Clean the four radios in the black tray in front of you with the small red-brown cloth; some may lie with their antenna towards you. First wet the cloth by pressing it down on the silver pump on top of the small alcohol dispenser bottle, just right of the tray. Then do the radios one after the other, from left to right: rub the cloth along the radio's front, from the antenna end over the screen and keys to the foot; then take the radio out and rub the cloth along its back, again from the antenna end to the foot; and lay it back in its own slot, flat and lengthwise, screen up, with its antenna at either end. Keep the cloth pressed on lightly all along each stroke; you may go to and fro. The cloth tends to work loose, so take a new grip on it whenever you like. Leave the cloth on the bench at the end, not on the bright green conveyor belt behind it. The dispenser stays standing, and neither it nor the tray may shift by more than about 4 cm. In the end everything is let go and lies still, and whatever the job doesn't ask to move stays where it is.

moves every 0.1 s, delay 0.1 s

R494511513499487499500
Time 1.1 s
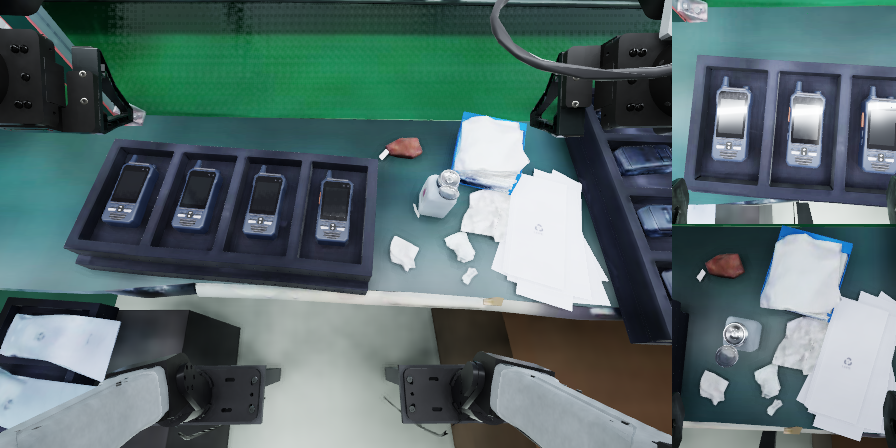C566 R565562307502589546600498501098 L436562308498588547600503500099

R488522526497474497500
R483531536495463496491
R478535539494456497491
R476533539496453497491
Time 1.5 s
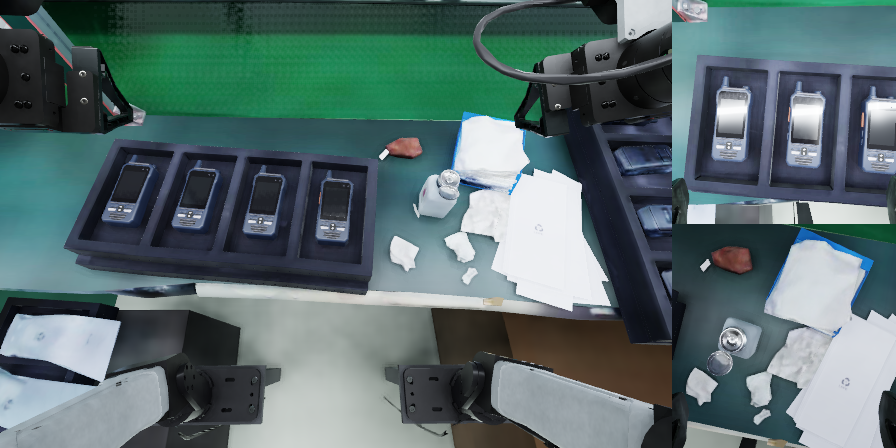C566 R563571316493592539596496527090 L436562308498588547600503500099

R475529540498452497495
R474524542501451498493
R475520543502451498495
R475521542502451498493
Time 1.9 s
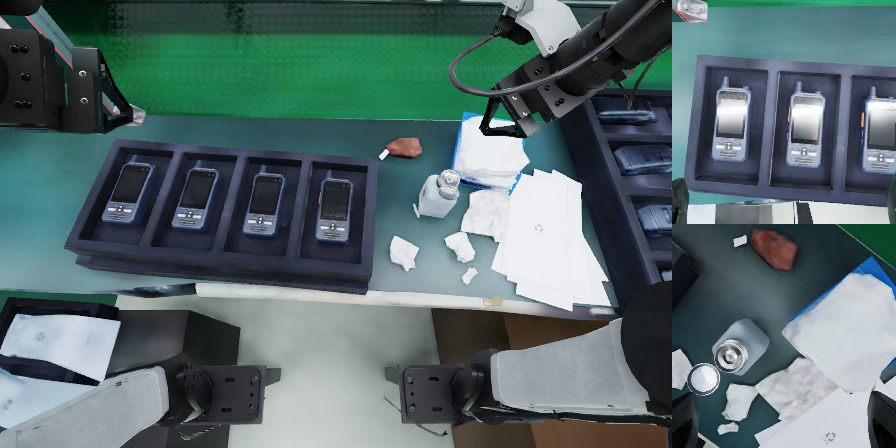C566 R557584329481595525574498567082 L436562308498588547600503500099

R475523541501451498495
R475525541501451499493
R476527542501452499495
R476534538502455499494
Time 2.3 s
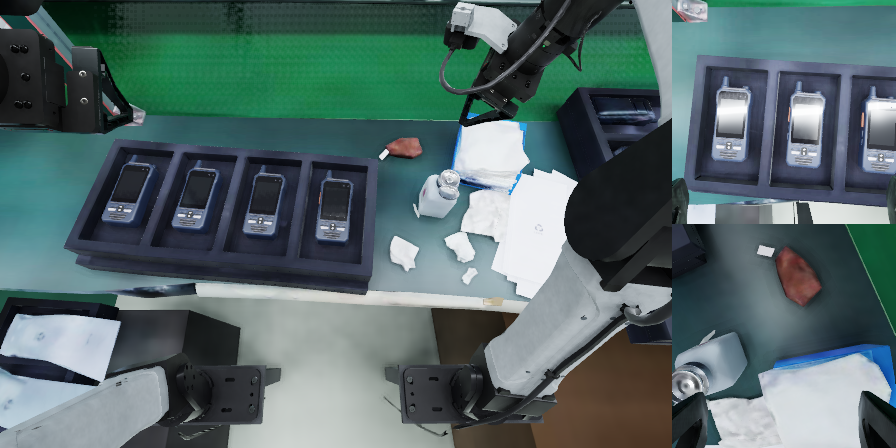C566 R552594342475596508536502593073 L436562308498588547600503500099

R476541535504459500500
R480543524502469500500
R483542515501477501500
R487539509502486501500
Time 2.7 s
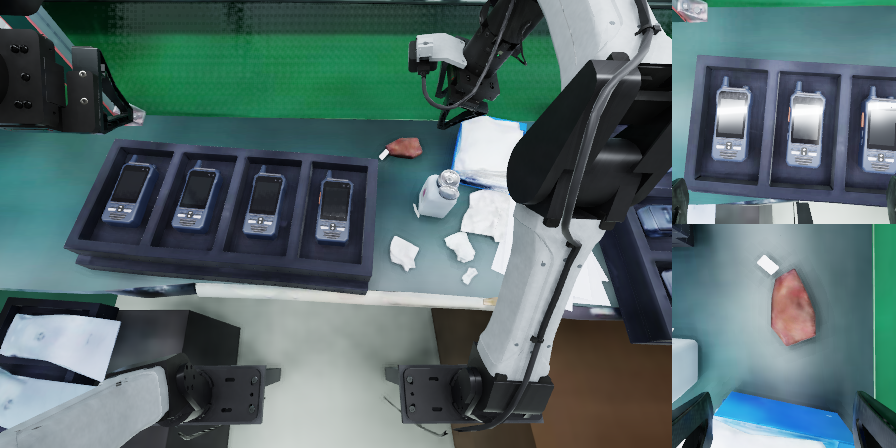C566 R546609351474597499503502600069 L436562308498588547600503500099

R488541503501492501500
R490529497498495501500
R492509496499497501500
R494499500501497501500
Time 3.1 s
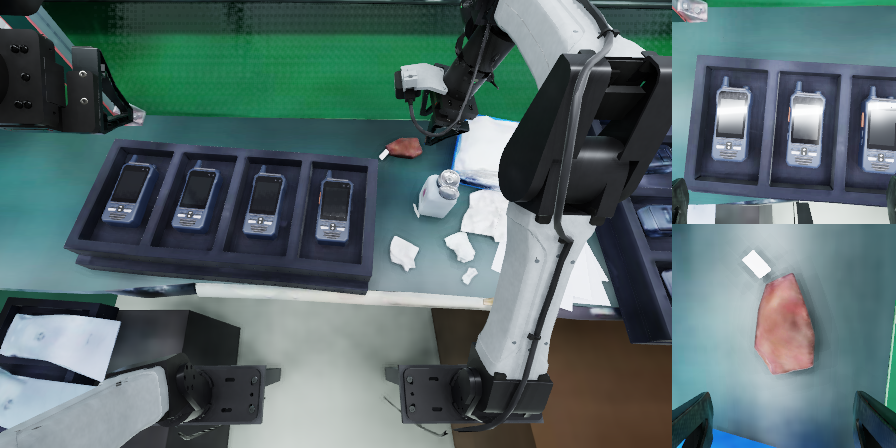C566 R544619352474597497498503600069 L436562308498588547600503500099

R495499500
R495498501
R495498501
R495498501
R495498501
R495498501
R495498501
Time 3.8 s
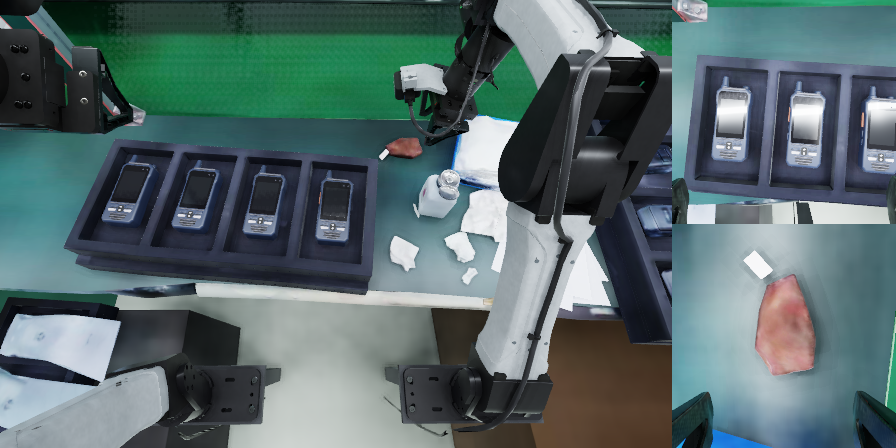C566 R544619352474597497497503600069 L436562308498588547600503500099

R495498501
R495498501
R495498501
R495498501
R496498501
R497498501
R498498501
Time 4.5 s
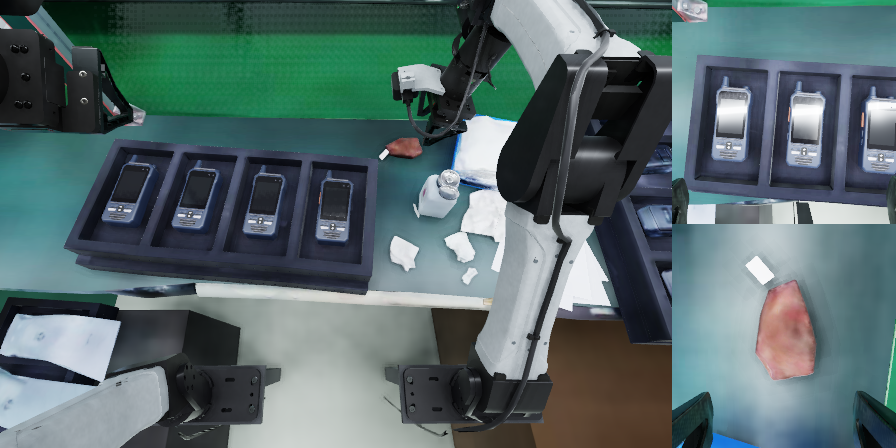C566 R543619351474597497496502600069 L436562308498588547600503500099

R499498501
R499499501
R499498501
R499498501
R499498501
R499498501
R499498501
R499498501
R496510501501499501500
R493522500501498501500
R491531496499497500500
R490531493498496500500
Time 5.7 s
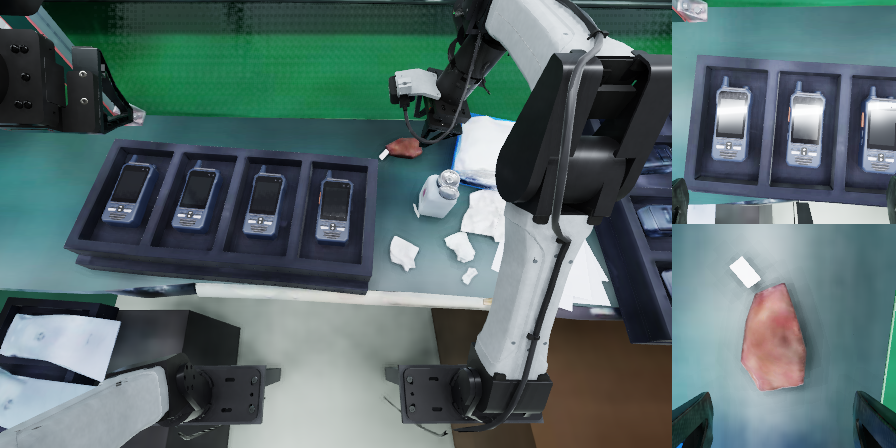C566 R542624353474596499495500600069 L436562308498588547600503500099

R493527494498497500500
R497526494
R499523495
R500522495
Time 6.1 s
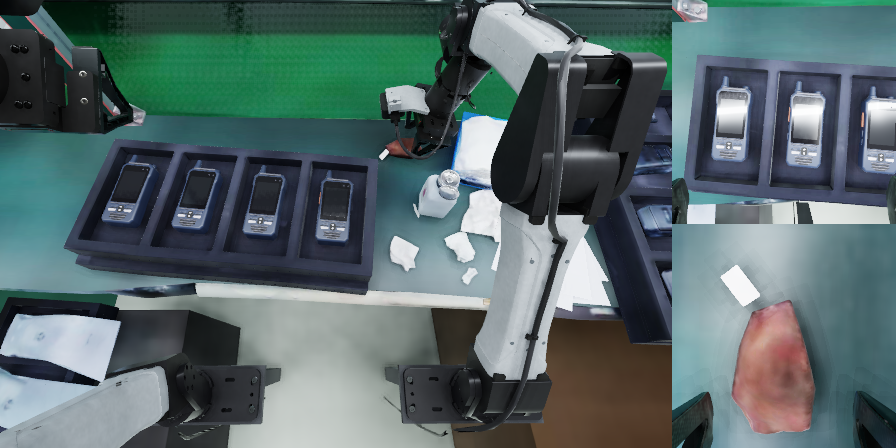C566 R540631353474596499492499600069 L436562308498588547600503500099

R500520494497500500500
R500519493496500500500
R500517493496500500500
R500514494496500500500
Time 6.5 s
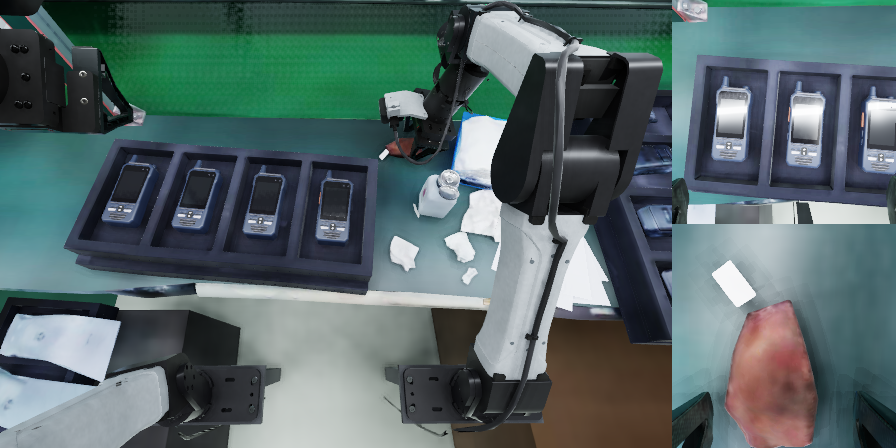C566 R540633353474596500492498600069 L436562308498588547600503500099

R500514494496500500500
R500514494496500500500
R500514494496500500500
R500514494496500500500
R500514494496500500500
R500512494497500500500
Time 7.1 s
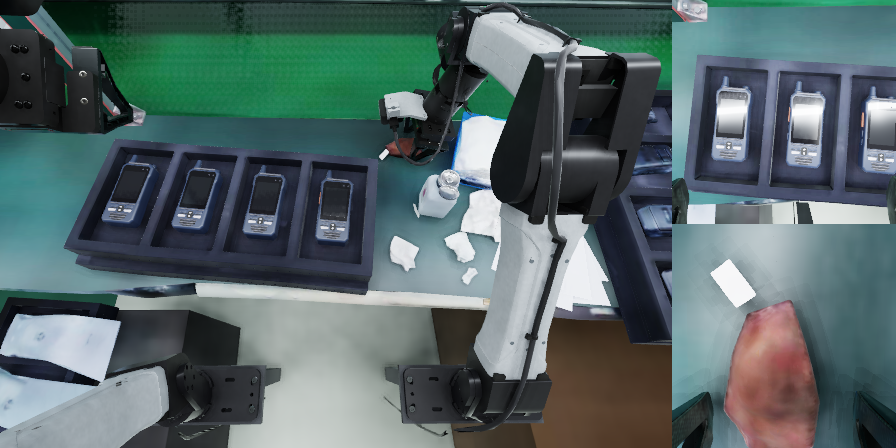C566 R540635352474596498492500600069 L436562308498588547600503500099

R500507497
R500506497
R500506497
R500506497498500500460
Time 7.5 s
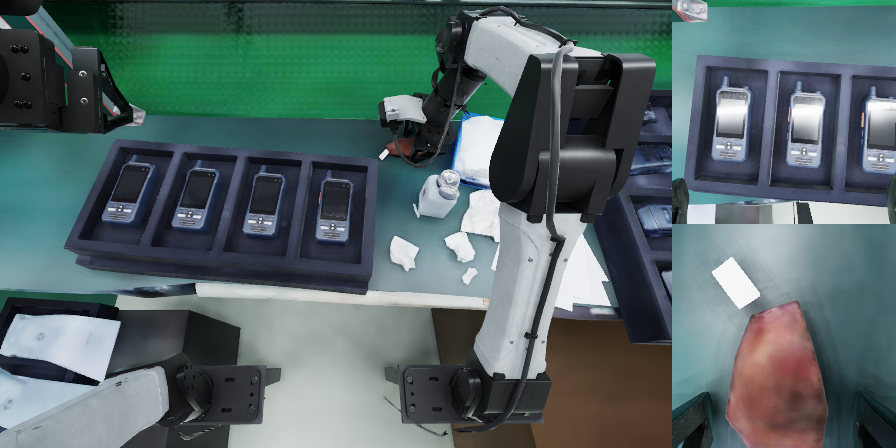C566 R540635352473596498492500600069 L436562308498588547600503500099

R500506497498500500460
R501506497498500499460
R501506497498500499460
R501506497498500499460
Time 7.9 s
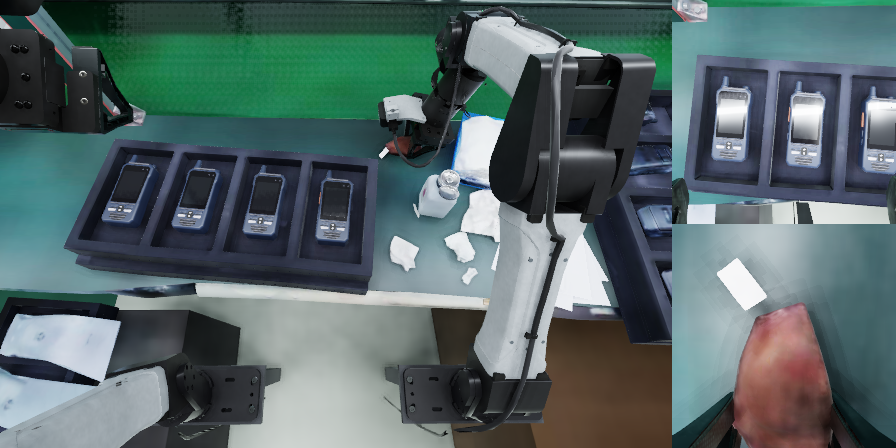C566 R539635352473596498492500600043 L436562308498588547600503500099

R501506497498500499460
R501506497
R501506497
R501506497
R501506497
R501506497
R501506497
R501506497
R501506497
R501480497
R501455497
R501431505
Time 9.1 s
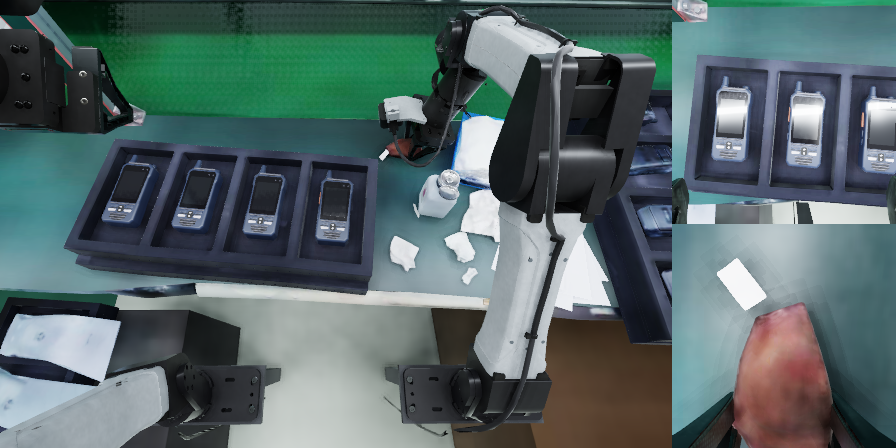C566 R540633349473596493492505600043 L436562308498588547600503500099

R501419514507500499490
R501420509511505499490
R502427504513509499490
R504437490506521499490
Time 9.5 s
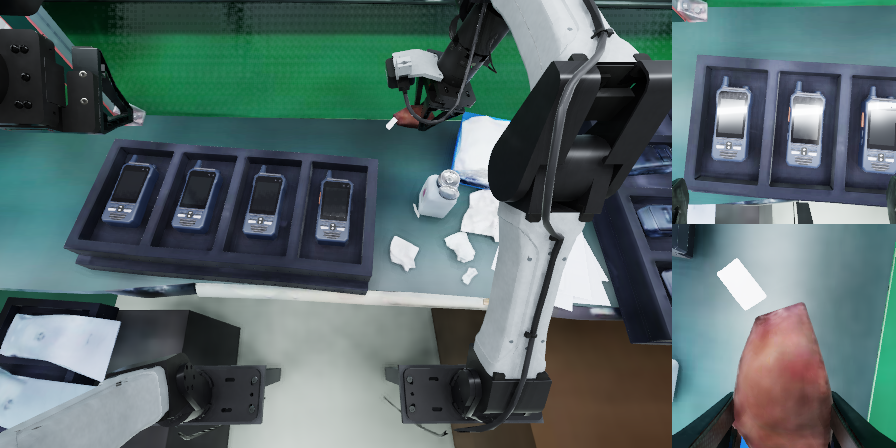C566 R540610350473596495494503600043 L436562308498588547600503500099

R506434484505531499490
R508442480503539498490
R510458475500543497490
R512475474498546497490
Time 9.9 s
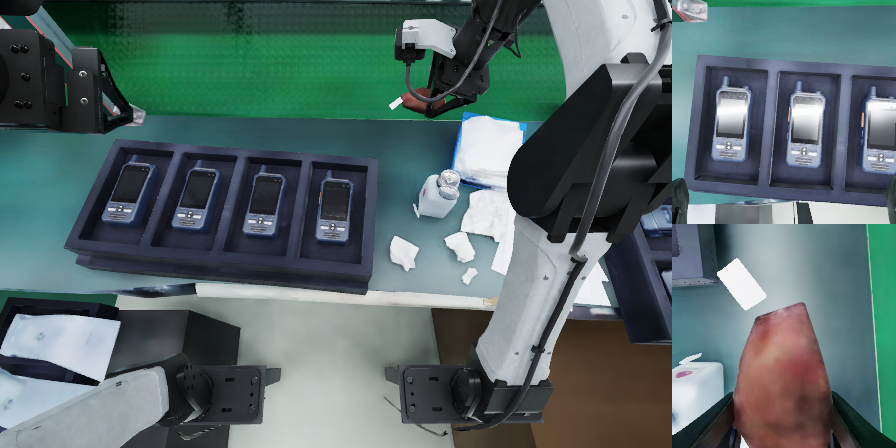C566 R540596344473596505523502597043 L436562308498588547600503500099

R514485473498548497490
R514486472499548496490
R514483471500549496490
R513483472501549496490
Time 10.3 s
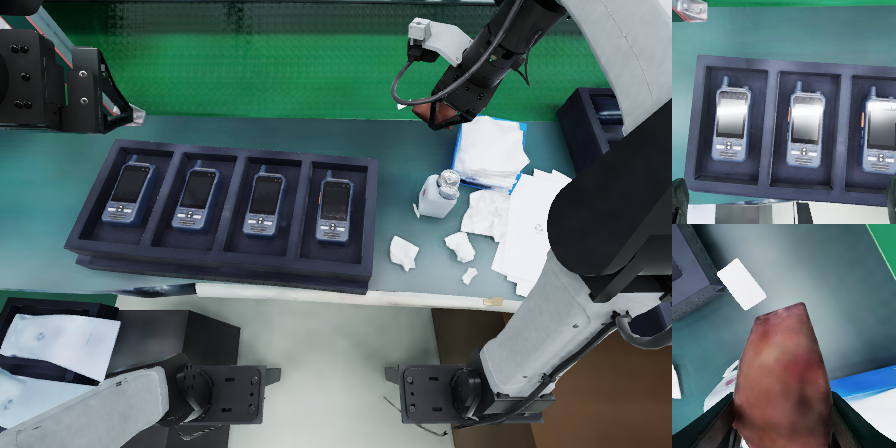C566 R543596336480597511563504578043 L436562308498588547600503500099

R513484472502549496490
R514487473502549496490
R514489473502549496490
R514500476502546496490
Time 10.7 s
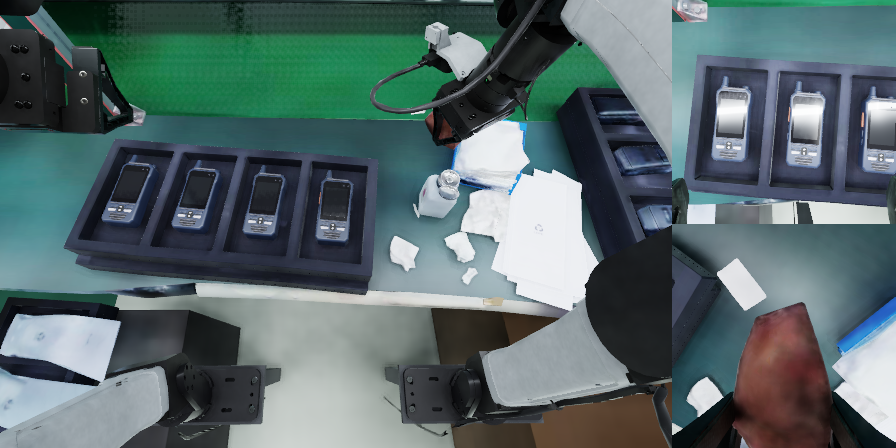C566 R544595326489598516590503543043 L436562308498588547600503500099

R514511479503543496490
R513521486502531496490
R511525491502520496490
R509520495503511496490
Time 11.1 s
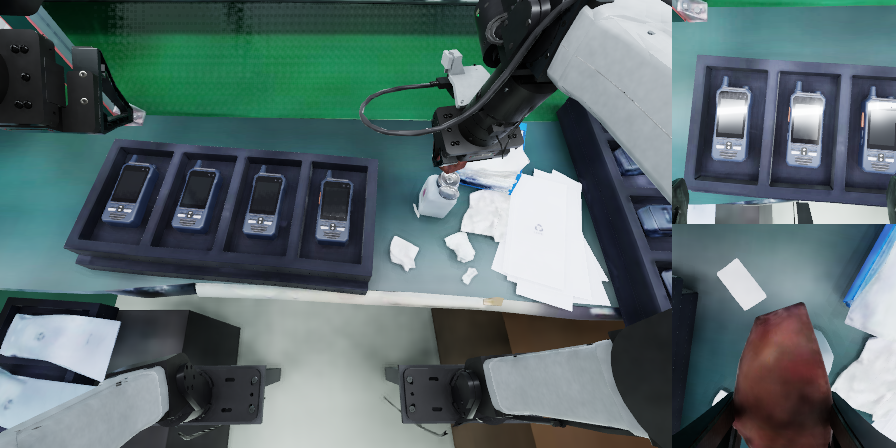C566 R546605321496598517599502513043 L436562308498588547600503500099

R508515493504507497490
R507509494505505497490
R506514491502504497490
R506514491499504497490
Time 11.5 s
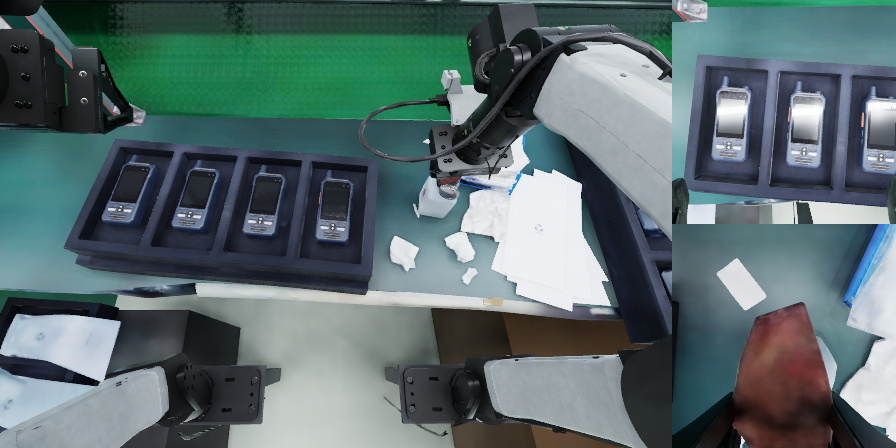C566 R546609321497597524599501511043 L436562308498588547600503500099

R506513491497504497490
R506513491495504497490
R506513491495504497490
R506513492495504497490
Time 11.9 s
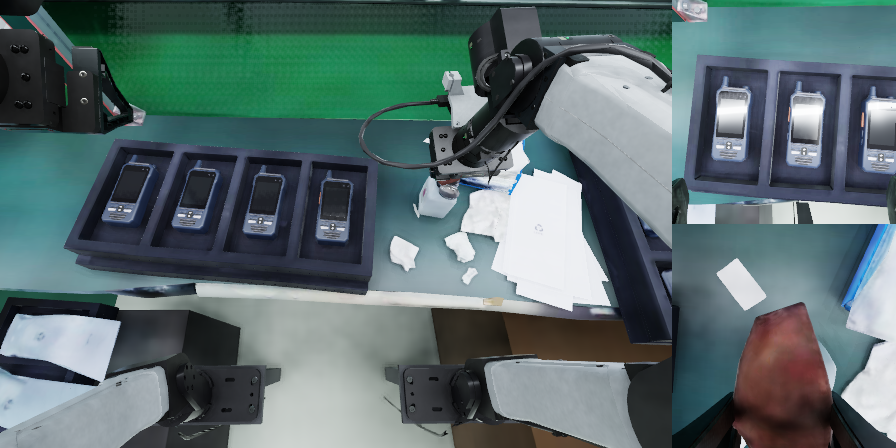C566 R546609321497597525599500511043 L436562308498588547600503500099

R506513491495504497490
R506513491495504497490
R506513491495504497490
R504487494496503498490 L477509501
R503462496498502499490 L455517502
R494440503502499500490 L441523503501503500491
R484425516510496502490 L441525504501507499491
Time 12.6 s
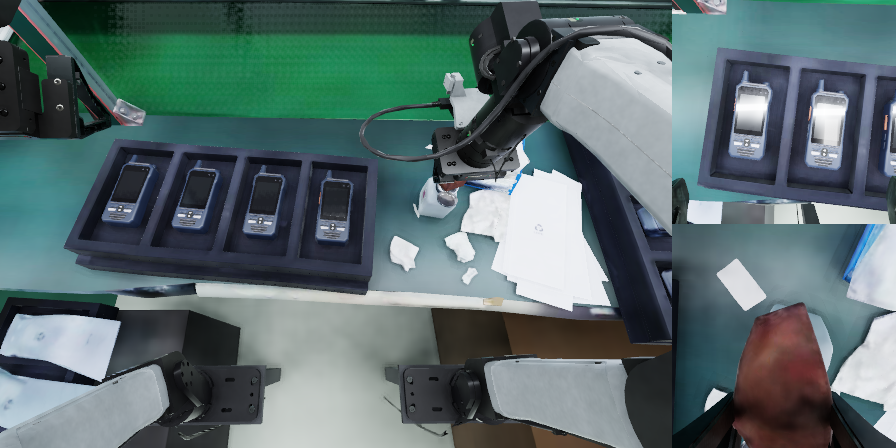C566 R546602317497598517599501511043 L423566308494588546600503506094

R461441517512490505490 L443525504502510499491
R442464513511485507490 L443524506503511499495
R429483507508481509490 L443524506503511499493
R426488508508481510490 L442523507503510499495
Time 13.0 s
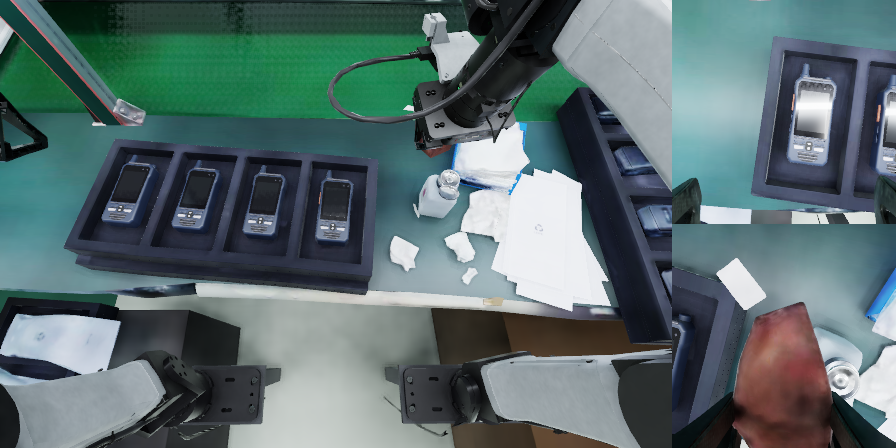C566 R529589321488596525596505529043 L401577308498590545600500504084

R426487509509482511490 L440519508505509501493
R426486508509482511490 L437513510507508503495
R425485507509482511490 L436511509507508503493
R425485507509481511490 L435512509507507502495
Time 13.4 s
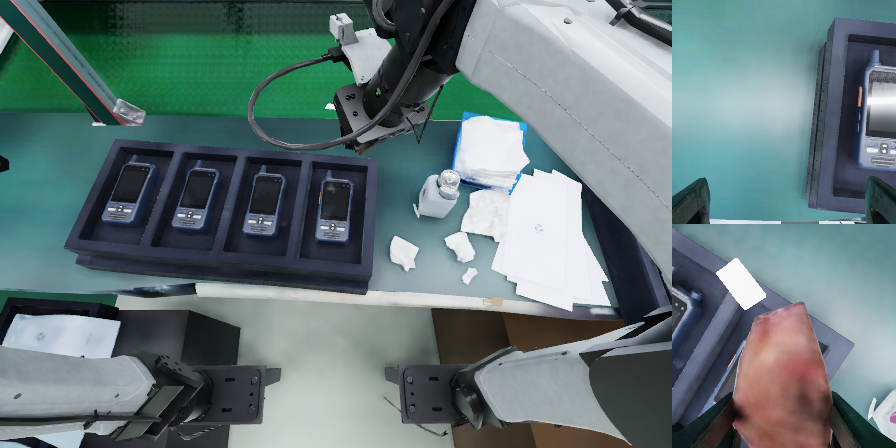C566 R503590323471592527585511552043 L380587309501590544600498501075

R425485507509481511490 L457505508506506502500
R425485507508480511490 L480498506505505502500
R425485507509479511490 L495488507506505503500
R424485507509479511490 L497486506506504503500
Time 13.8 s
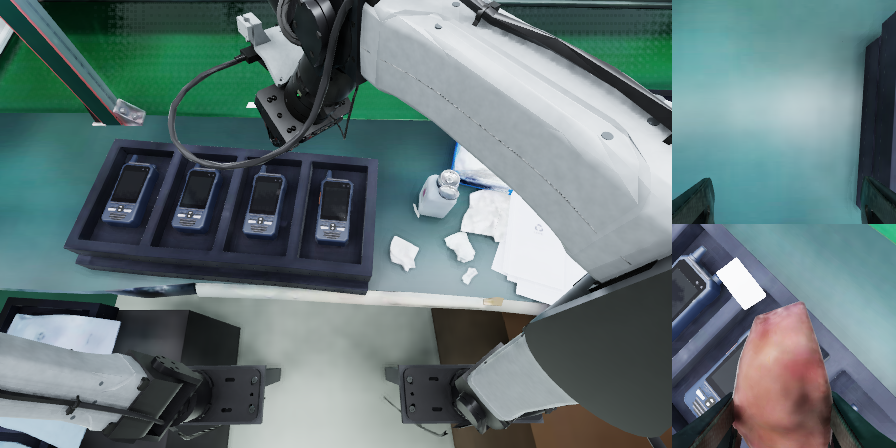C566 R477590325456586524569516570043 L370591309502589545600498498073

R427487505509480511490 L498488505505503502500
R428488505508481510490 L498489505504502502500
R437495504507485508490 L497489504504501502500
R443499504506489507490 L497489504504501502500
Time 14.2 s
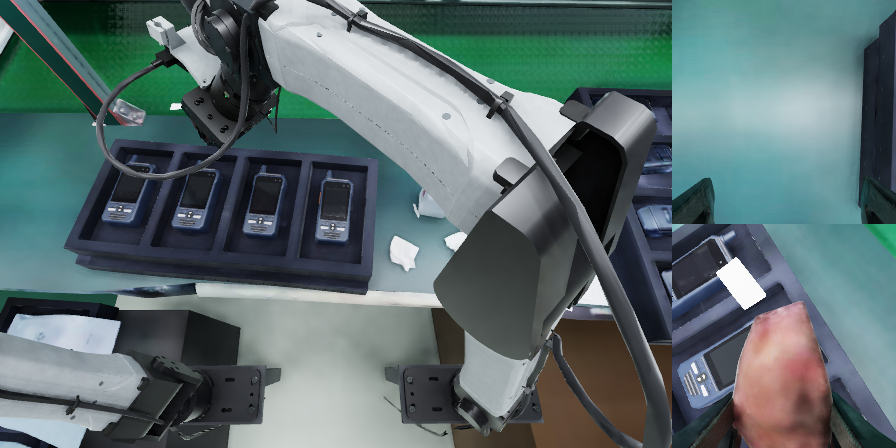C566 R453592326444581518551516584043 L370591310503589546600499497073

R453504503505494505490 L497489504504501501500
R458506504504497504490 L497489504504501502500
R463507504503500503490 L497489504504501502500
R465507506503502503490 L498489504504501501500
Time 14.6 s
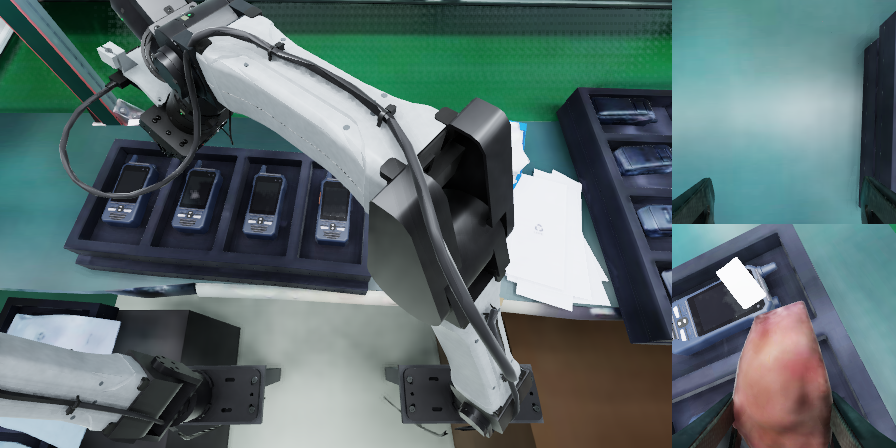C566 R438599325441579515543516589043 L370591310503589546600499497073

R477500507503503503490 L498489504504501501500
R489493508503504503490 L497489504504501501500
R497485510504504503490 L497489504504501502500
R499482510504504503490 L497489504504501501500
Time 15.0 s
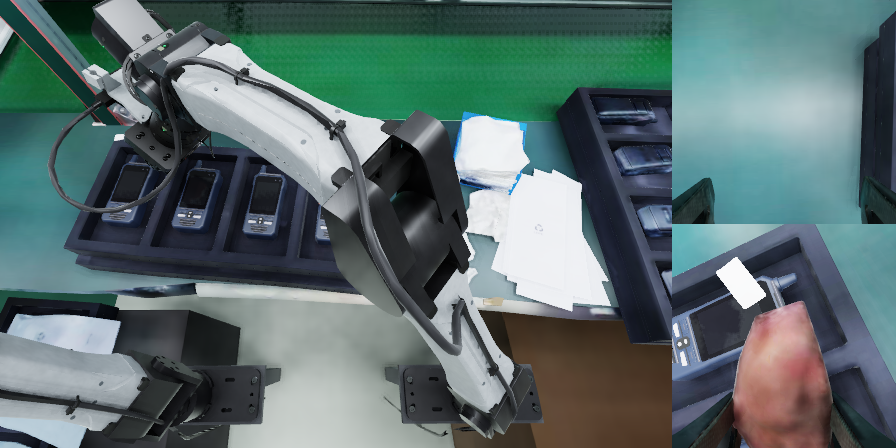C566 R432603324440579513542517589043 L370591310502589546600499497073

R500483510504504502490 L498490504504501501500
R500483510504504502490 L498490504504501501500
R500483510504504502490 L498490504504501501500
R500484510504504502490 L498490504504501501500
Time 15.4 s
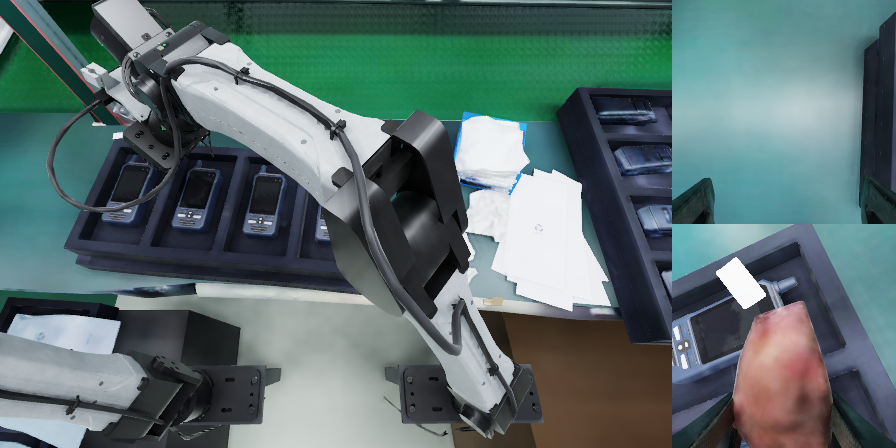C566 R432603325440579514542517589043 L370591310502589546600499497073

R500485509503504502490 L498490504504501501500
R501488508503504502490 L498490504504501501500
R501489507502503501490 L498492503504501501500
R501490506502503501490 L498495502
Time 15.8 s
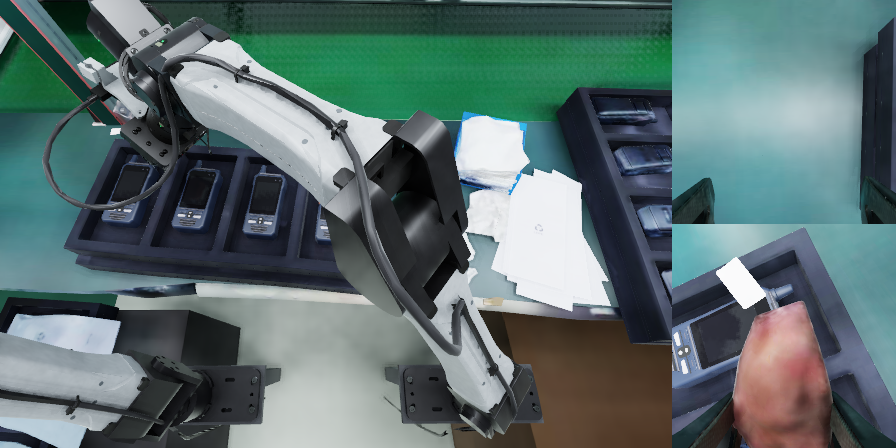C566 R432602325439578515543516589043 L370589311502588548600500496073

R501490506502503501490 L499497500
R501492506502503501490 L498497500
R501491506502503501490 L498497500
R501491506502502501490 L498498500
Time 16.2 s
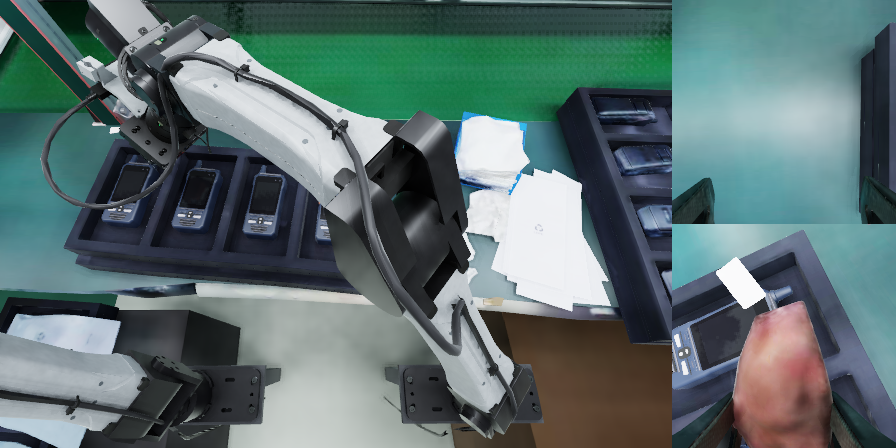C566 R432601326439578516544516588043 L370589311503587549600499496073

R501491506502502501490 L498498500
R501491506502502501490 L498498499
R501491505502502501490 L498498499
R501492505502502501490 L498498499
R501493505 L498498500
R501494505 L498498500
R501493505 L498498500
R501494505 L498498500
R501494505 L498498500
R502494504
R502494504
R485499506
R468504507502502502490
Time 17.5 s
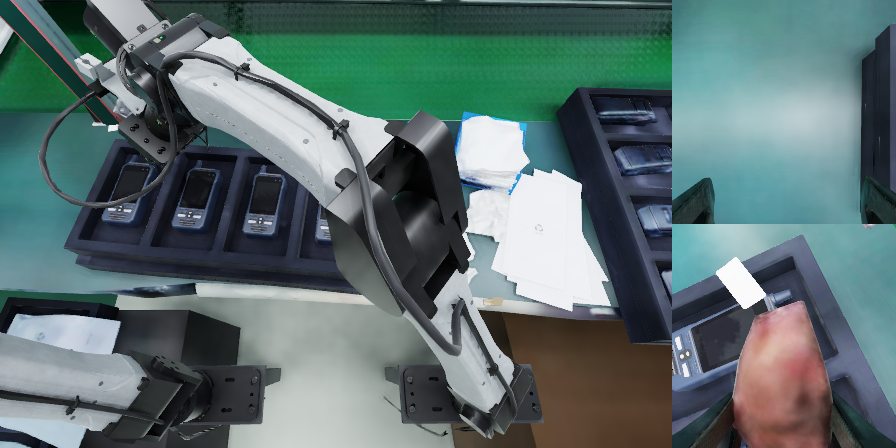C566 R431600326439578516544516589043 L369589311502587549600500496073

R456511506503503505490
R454519501502503505490
R460520501502503506490
R466518504503504506490
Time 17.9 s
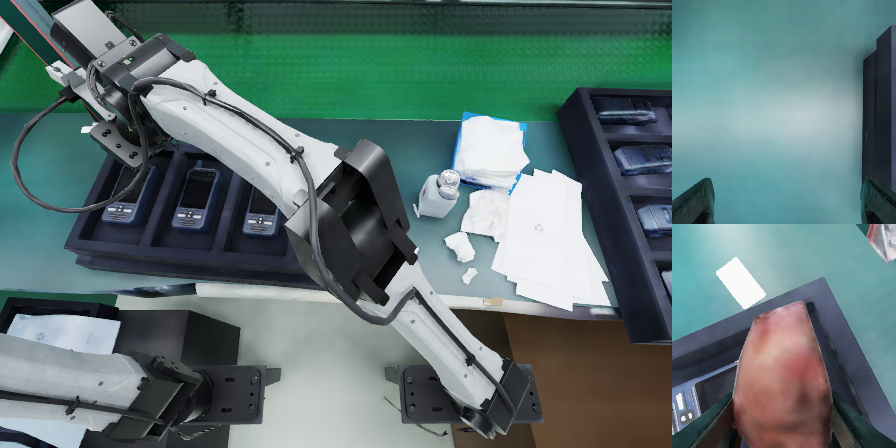C566 R415606327434573518542516589043 L369588311502587549600500496073

R481519505502504503490
R490521505500503500490
R497521503499502498490
R500522503499502497490
